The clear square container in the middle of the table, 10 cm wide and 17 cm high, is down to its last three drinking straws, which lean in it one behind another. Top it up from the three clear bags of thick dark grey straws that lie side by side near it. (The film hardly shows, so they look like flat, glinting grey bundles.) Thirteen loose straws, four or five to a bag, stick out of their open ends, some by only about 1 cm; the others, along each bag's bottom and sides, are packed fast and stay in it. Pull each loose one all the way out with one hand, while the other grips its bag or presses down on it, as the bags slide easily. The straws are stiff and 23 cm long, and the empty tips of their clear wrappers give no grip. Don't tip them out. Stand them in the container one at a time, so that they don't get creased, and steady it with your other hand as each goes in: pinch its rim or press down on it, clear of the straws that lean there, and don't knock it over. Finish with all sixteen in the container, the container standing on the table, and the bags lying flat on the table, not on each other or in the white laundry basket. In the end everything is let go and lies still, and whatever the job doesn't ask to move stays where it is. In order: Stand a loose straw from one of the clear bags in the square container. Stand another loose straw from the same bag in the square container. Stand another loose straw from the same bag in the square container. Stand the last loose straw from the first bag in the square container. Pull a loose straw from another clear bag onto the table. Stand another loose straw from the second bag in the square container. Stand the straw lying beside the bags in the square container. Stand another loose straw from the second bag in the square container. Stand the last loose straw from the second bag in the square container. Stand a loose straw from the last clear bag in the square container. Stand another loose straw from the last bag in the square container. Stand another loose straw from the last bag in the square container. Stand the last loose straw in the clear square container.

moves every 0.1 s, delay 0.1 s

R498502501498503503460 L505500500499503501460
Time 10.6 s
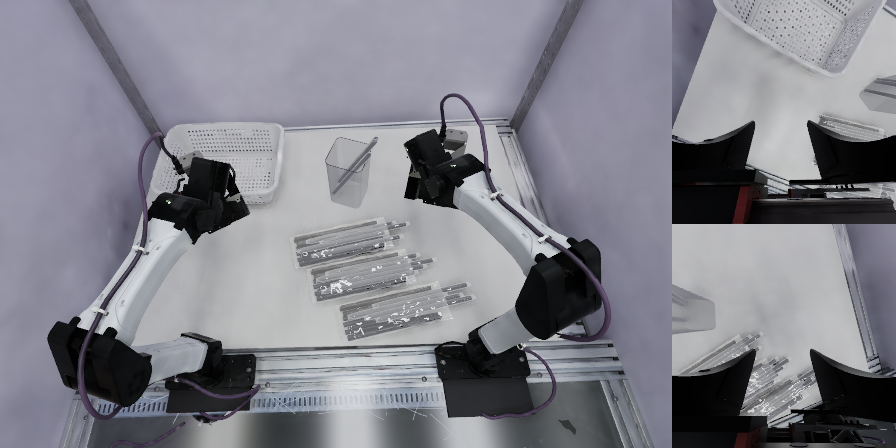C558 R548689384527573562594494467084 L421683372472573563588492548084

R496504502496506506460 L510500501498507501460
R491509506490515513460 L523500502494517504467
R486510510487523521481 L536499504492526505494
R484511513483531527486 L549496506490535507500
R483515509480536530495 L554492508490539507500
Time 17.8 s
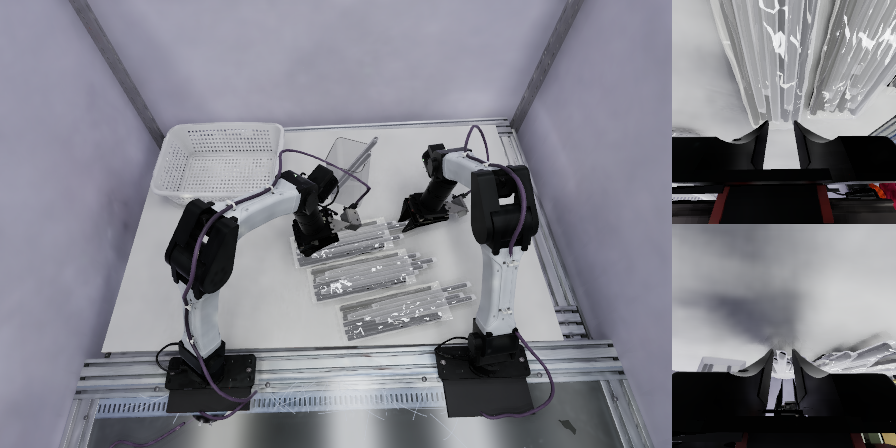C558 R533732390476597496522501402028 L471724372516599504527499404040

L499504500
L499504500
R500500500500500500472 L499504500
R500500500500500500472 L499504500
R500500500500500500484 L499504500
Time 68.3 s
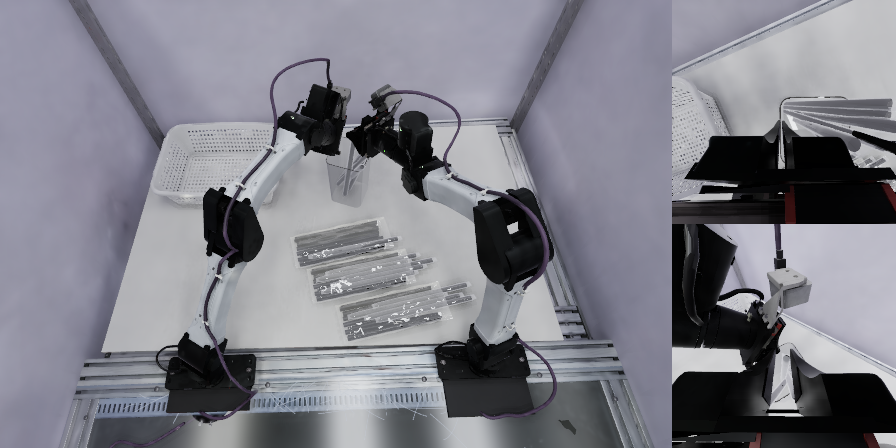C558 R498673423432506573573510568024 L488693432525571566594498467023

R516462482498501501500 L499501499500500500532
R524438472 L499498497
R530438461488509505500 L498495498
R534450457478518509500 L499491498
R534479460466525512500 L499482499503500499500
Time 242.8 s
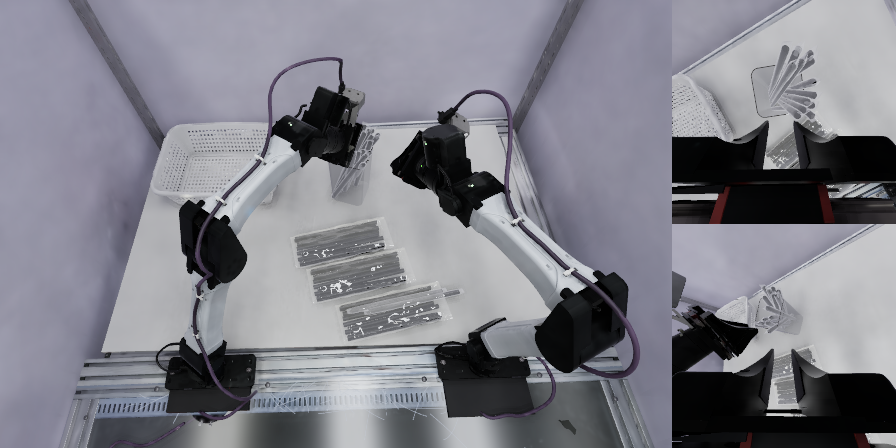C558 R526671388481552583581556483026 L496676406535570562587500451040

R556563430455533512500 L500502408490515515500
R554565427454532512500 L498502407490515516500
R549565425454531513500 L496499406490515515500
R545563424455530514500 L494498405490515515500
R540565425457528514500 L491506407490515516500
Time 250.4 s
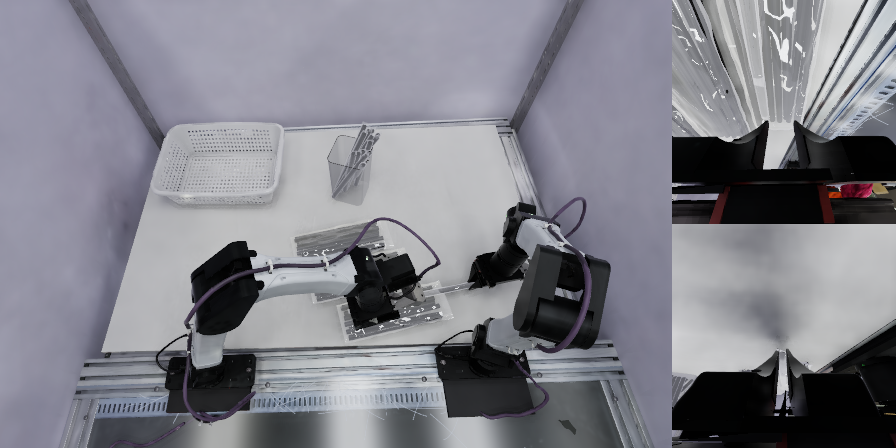C558 R576728346495600502516503401008 L503724324515599504527500404040

R571453514523489481493 L503504502
R562438514530486477493 L503504502
R544421517536483475493 L503504501
R530411520539481475492 L503504501
R507408524537477480492 L501502501
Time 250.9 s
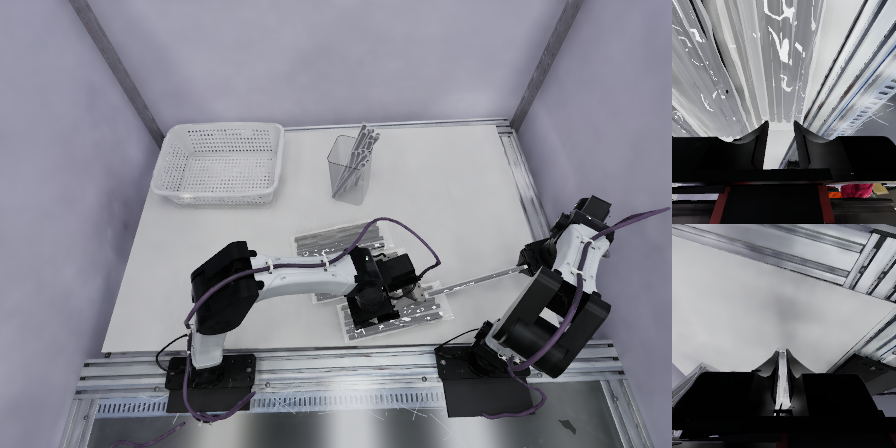C558 R599704350519589540530534411008 L503724324515599504527500404040

R489409525535474485493 L499500501
R477409527533472488492 L499493504502498498500
R472409528533472489493 L498486507503495497500
R467409530534472489492 L498464517507488492500
R463409532535472489492 L497443526510482487500
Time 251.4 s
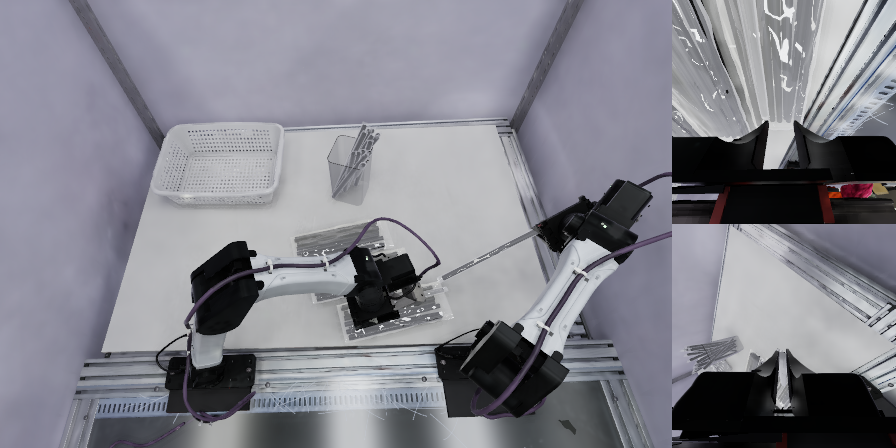C558 R594675358515567573555555438008 L503724325515599505528500404040

R457410537537471488492 L496416537515474482500
R453409542540470487492 L493396547518469479500
R451409547542471486493 L490389558520465478500
R450407550544472486492 L485392564520465478500
R449404551546473486492 L476408573518466481500
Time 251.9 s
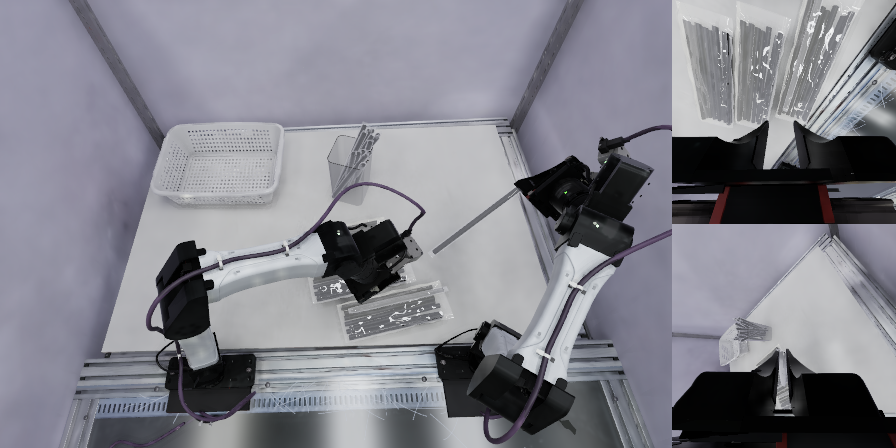C558 R576652371489536593575564484008 L505695341534589530557507418040

R450402552548474487492 L469420579517467483500
R451401551549475488492 L466433587516470485500
R450400548550475488493 L466441591515473485500
R450398542550476489492 L469449594515478485500
R450397536550476489492 L473457597515481485500
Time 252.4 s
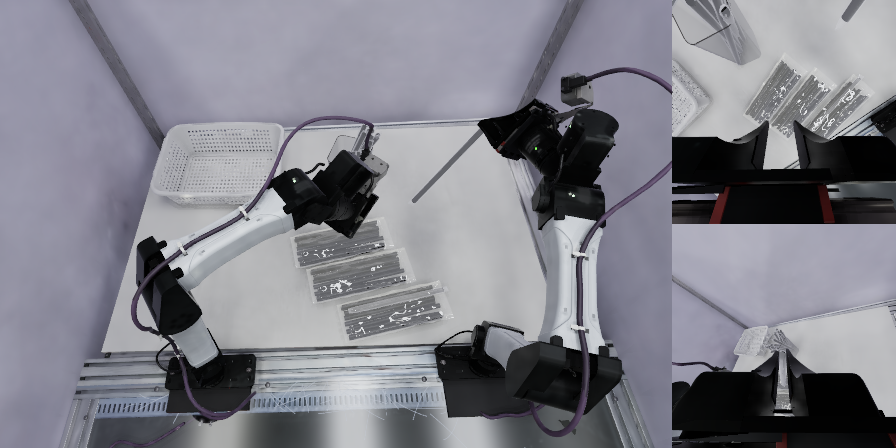C558 R555627395457495590577549540008 L493675377532575558585505447040

R459410523544481491492 L476465598515484487500
R469425511537485493492 L479467597514486487500
R481445498527491495492 L486471597514488488500
R489456491521495497493 L492476597513490488500
R493466488516497498492 L503491584510494491500
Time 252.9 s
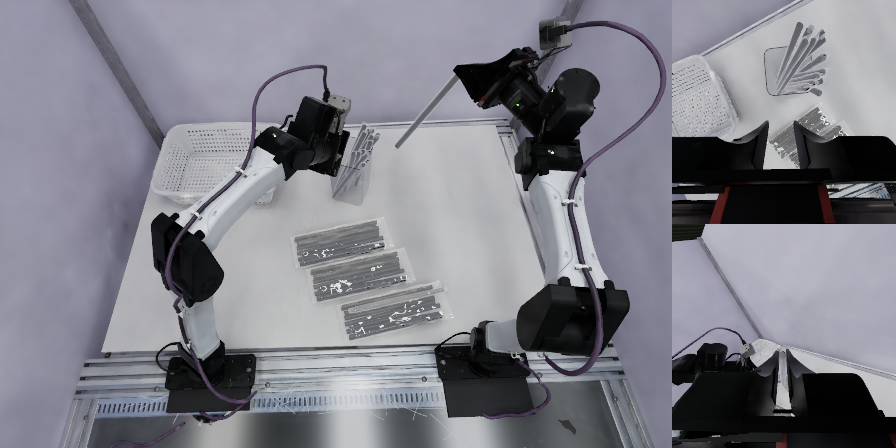C558 R547613403444476579572532561008 L485674412526565571594501465040

R495472489513498498493 L511504572506497494500
R496475490511498499492 L512504548504500496500
R496477491510499499492 L509496532504501497500
R497479491509499499492 L501484513503501498500
R497484493507499499493 L498471506504500497500
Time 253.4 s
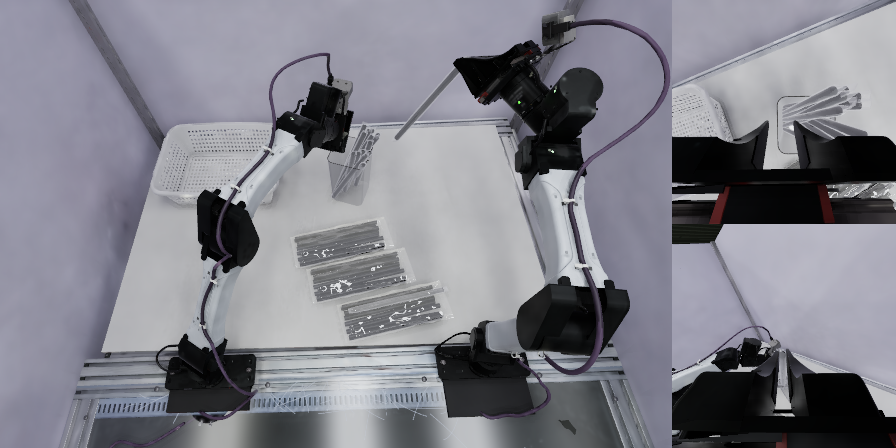C558 R546608402442471576571527565008 L490685432526564572594499467040

R499490495504500500492 L494469502504500498500
R499495497 L493474500503499498500
R500498498 L492480499
L492481499
L493485499501499499500
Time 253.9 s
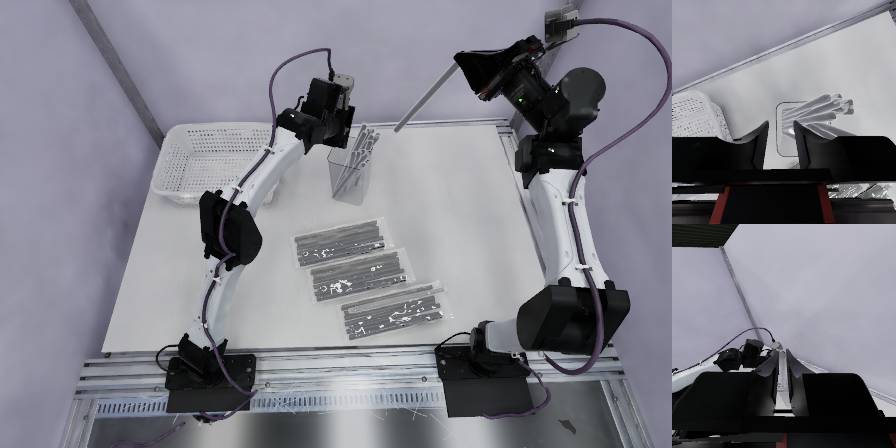C558 R545606401441468574571523567008 L491682433527563573594498467040

L493490500500499500500
L495504500497499501500
R501502500 L496515499495500502500
R501503501 L498528499492500503500
R501503502 L498539499490500504500
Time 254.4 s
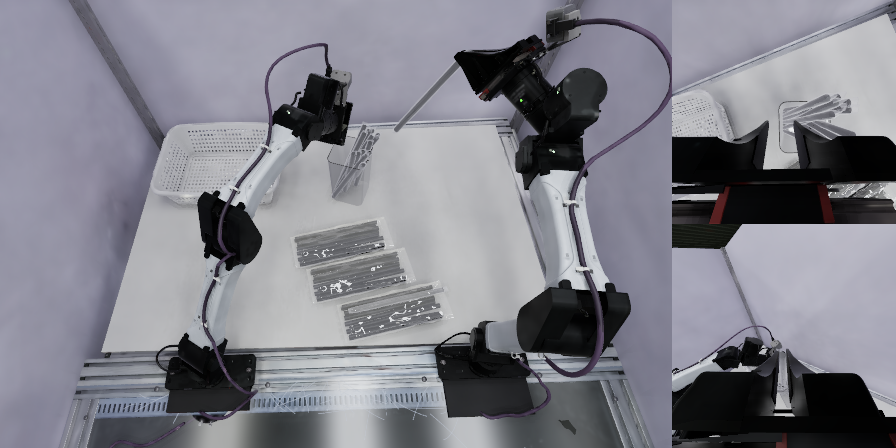C558 R545605400441467574571523567008 L490681433527564572594498467040

R501503502 L498536499491500504500
R501503502 L497528499492499503500
R501503502 L497513500496499501500
R501503502 L498504501
R500502501 L497501500
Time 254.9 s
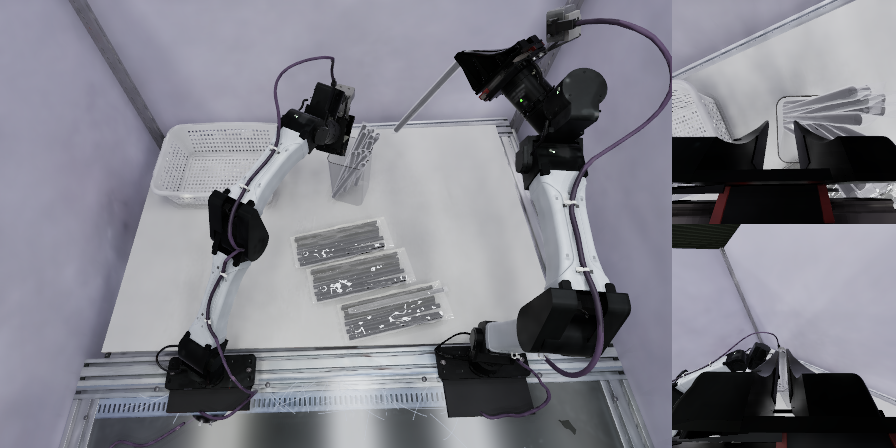C558 R545605400441468574571524566008 L489692432524571566594499467040

R500502501 L498501500
R500502501 L498501500
L498501500
L498501500
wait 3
L501496500
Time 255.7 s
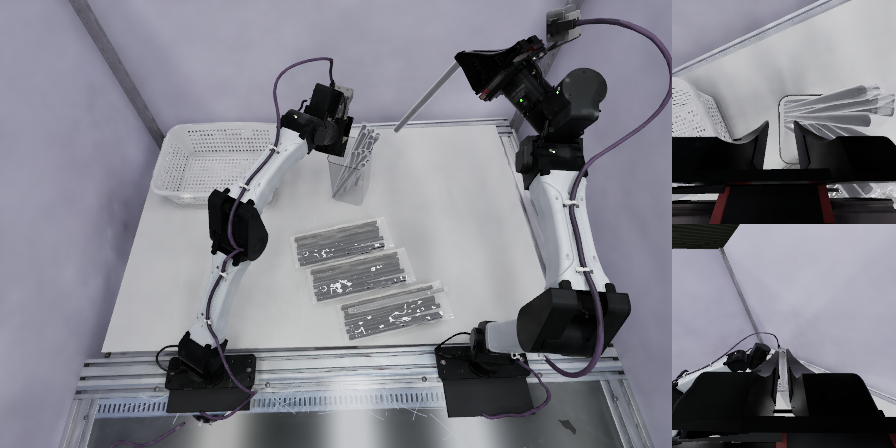C558 R545605400442468575571524566008 L489693432523572566595499468040

L501495501
L501495501
R496503508500502499492 L501495501501500499460
R493504515500504498493 L501495501501500500460
R477505527500504497493 L501496501501500500474
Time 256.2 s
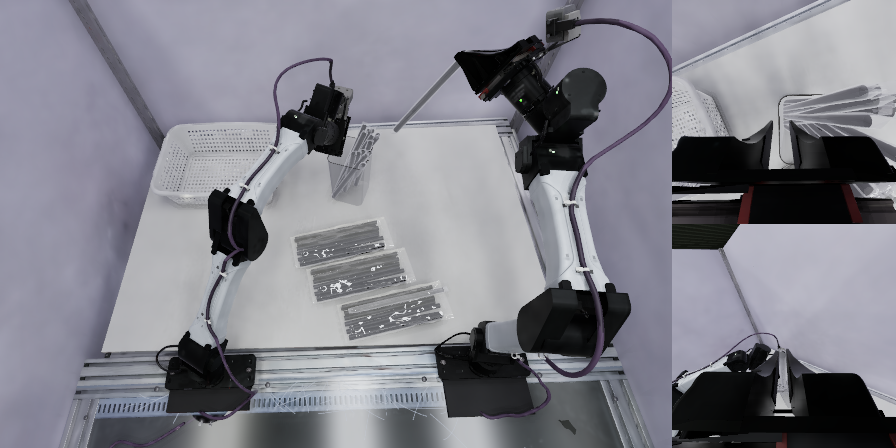C558 R544605401442468575571525566008 L489693432524572565595498468002

R465506539500505496493 L501496501
R454505546501504495493 L501495501
R451504547502504494493 L501495501
R455511541504504493492 L501499501
R458517535506503493493 L502505501
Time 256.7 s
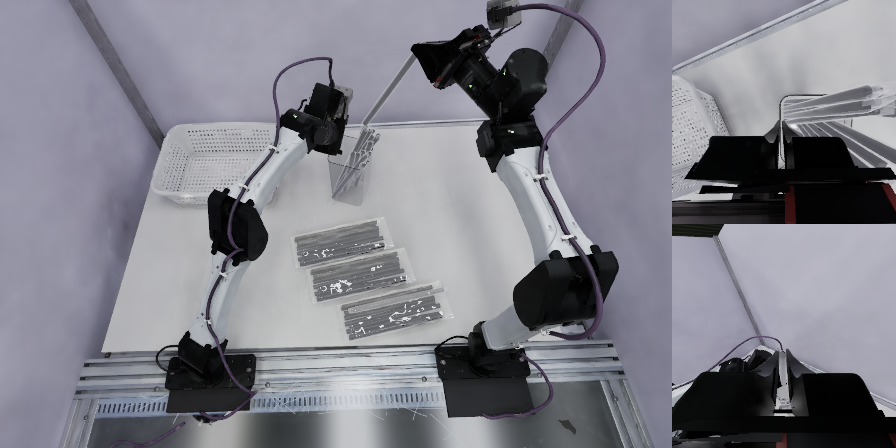C558 R522611415439472574571523567008 L489692432523572565595498468002

R467533524505502493493 L502507501
R475540517506502493493 L501506501
R482549512506502492492 L500503500
R483556511505501492493 L500503499
R482558512505501492493 L500503499
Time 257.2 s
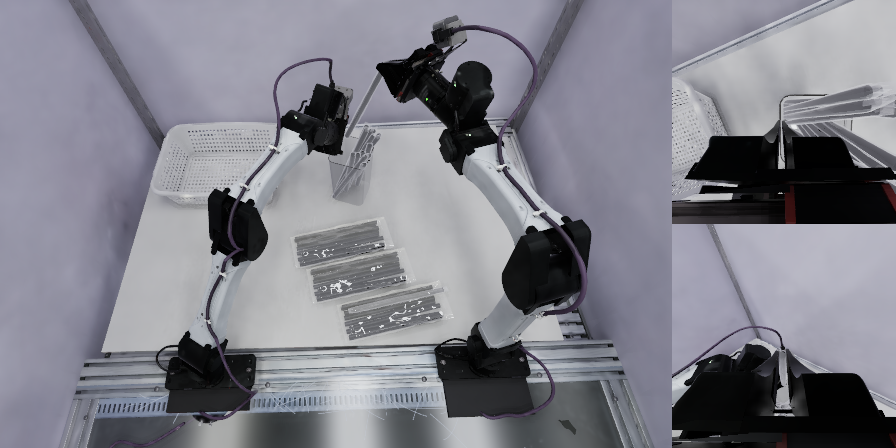C558 R512628420437478575572519567008 L489693433524571566595498468002

R480560512505500492493 L500503499
R480560511505500492493 L499503499
R480558510505500492493 L499502499
R481557509505500493493 L499503500
R481557509504500493492 L499503500
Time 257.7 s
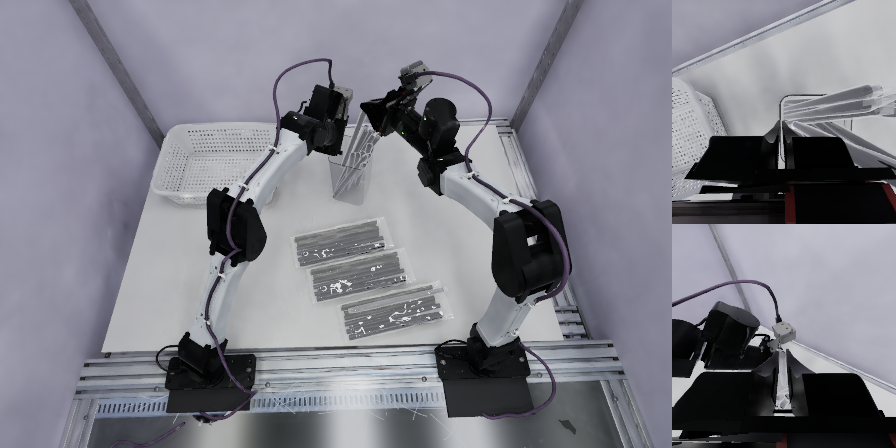C558 R504655423435487574573515567008 L489693432524571566595498468002

R485548507503499494493 L499503500
R488539506502499495492 L499502500
R494519503504499497492 L499502500
R498505502505500498493 L499502500
R499499501505500499492 L499502500
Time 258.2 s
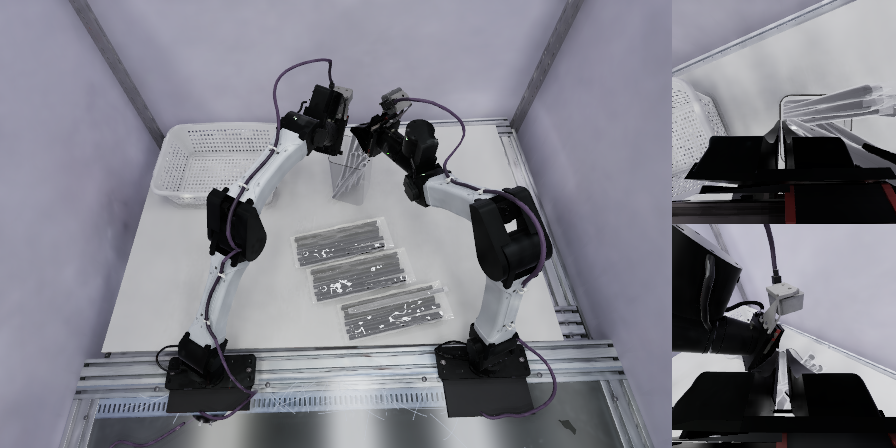C558 R500670424433493574573514567008 L489693433524571566595498468002

R499498501505500499493 L499502500
R499499501505499499493 L499502500
R498499500504499499493 L499502500
R498501500504499499492 L499502500
R498503500 L499502500
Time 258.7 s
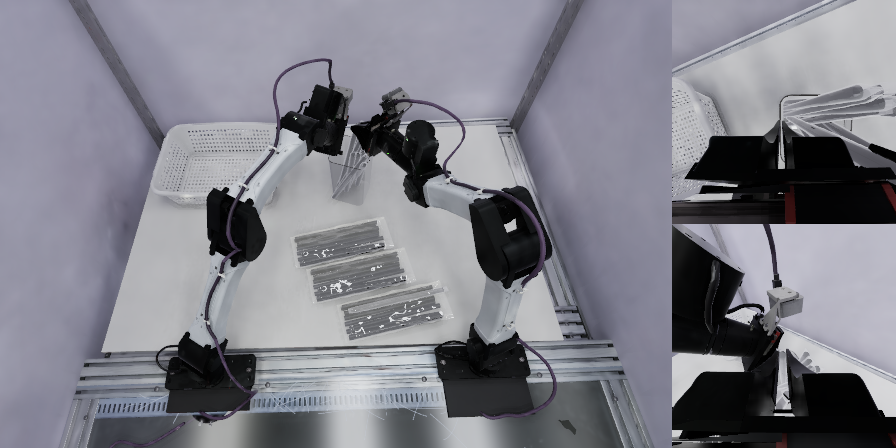C558 R500669424434490574573511567008 L489693433524571566595498468002

R499504500 L499502500
R500502500 L499502499
L499502500
L499502500
L499502500
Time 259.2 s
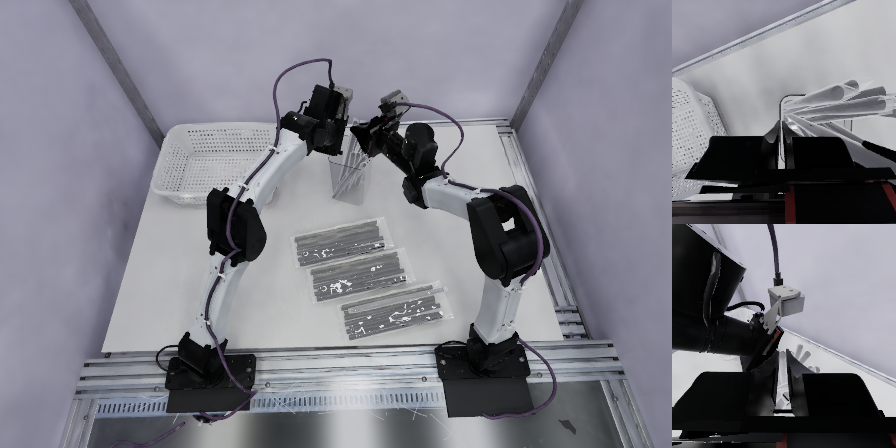C558 R500670425434490574573510567008 L489693433524571566595498468002

L499502500
R500500500499500500514 L499502500
R500500500499500500514
R500500500499500500513 L499502500
hold
hold
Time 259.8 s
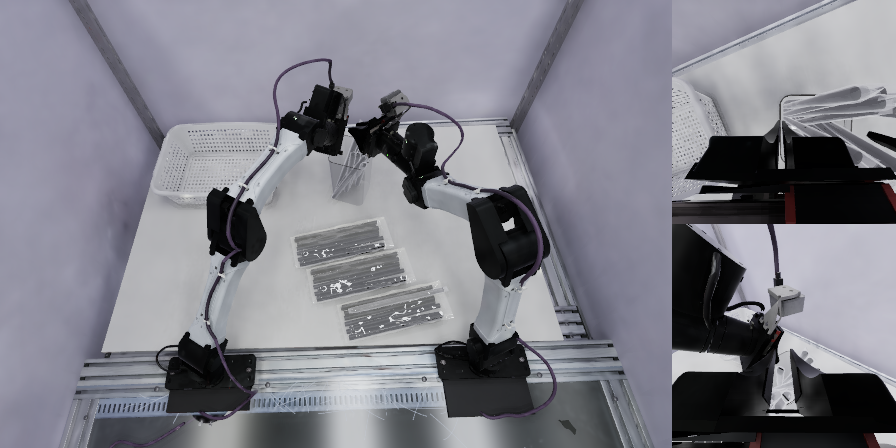C558 R500670425434490574573510567021 L489693433524571566595498468002

hold
hold
hold
hold
hold
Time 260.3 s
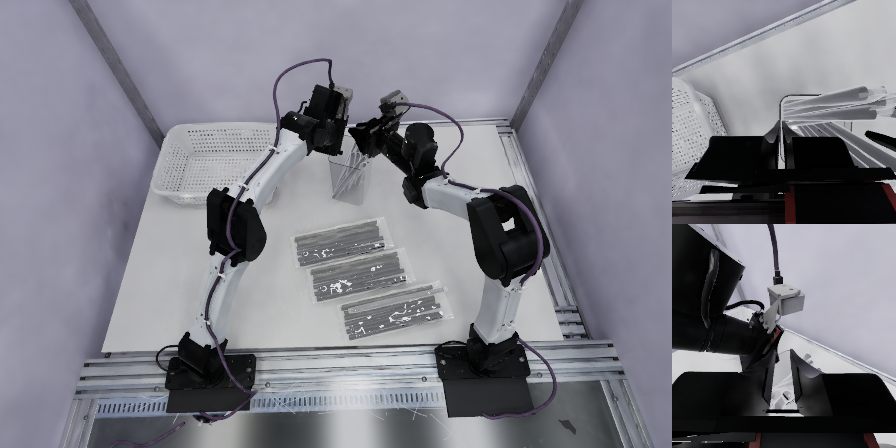C558 R500670425434491574573510567021 L489693433524571566595498468002

R500498500
R500497500
R500497500
R500497500
R500497500
R500497500
R500497500
R500497500
R500497500
R500497500
R503490497501500500505 L500501499500501500538
R505483494501500500505 L499501499500500500538
R513463484 L501501499500501499531
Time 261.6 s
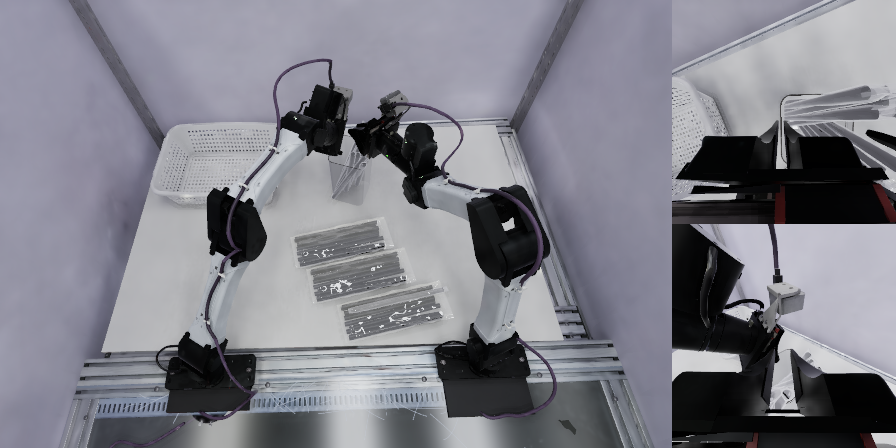C558 R500670424433492574574511567026 L488694433522571567595501468039

R519442475500500501500 L504500499
R526443465490507504500 L505499498499501497500
R532457461480514507500 L505496499500501496500
R531487464467521509500 L505488499502501496500
R528515469458525510500 L504480500504501495500
